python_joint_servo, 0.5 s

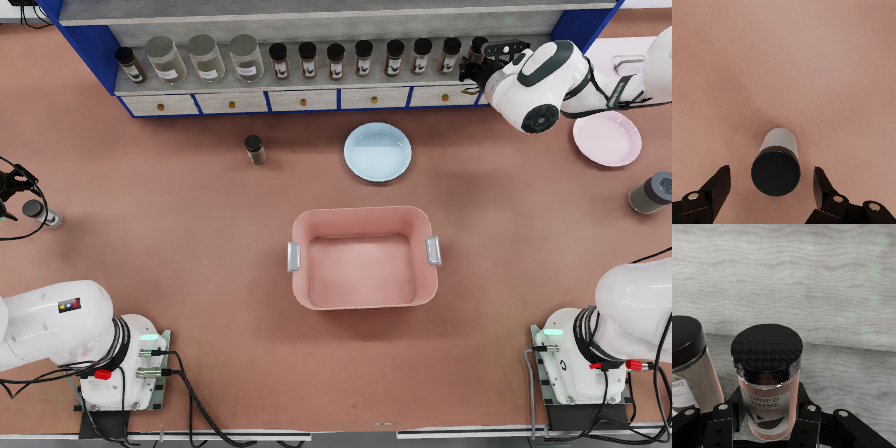R joints -27 31 43 -118 -151 152 137, 691 -336 158, 86 13 -49, 15 -99 0, 43. L joints 16 -5 22 -154 5 150 -19, 321 779 105, 0 1 -100, 80 -60 -1, 72. Camera -88 27 1045, 35 0 -94, -1 -100 -1
right.servo_j([-0.472, 0.545, 0.754, -2.064, -2.633, 2.654, 2.388])
right.gripper.move(0.043)
left.servo_j([0.284, -0.088, 0.386, -2.693, 0.094, 2.611, -0.339])
left.gripper.move(0.072)

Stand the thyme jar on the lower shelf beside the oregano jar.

right.gripper.move(0.003)
left.servo_j([0.274, -0.098, 0.393, -2.698, 0.093, 2.603, -0.343])
